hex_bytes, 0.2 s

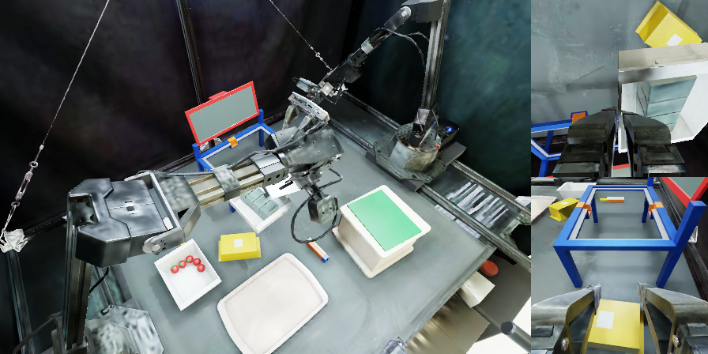R 77 599 708, -66 47 -58, -66 0 75, 40. L 18 506 406, -39 88 28, -76 -14 -63, 2. Camera 681, 0 76 65, 100 0 0

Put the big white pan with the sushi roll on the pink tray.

8008008008008008005DF93C89B7D27E47EE7FDFFF
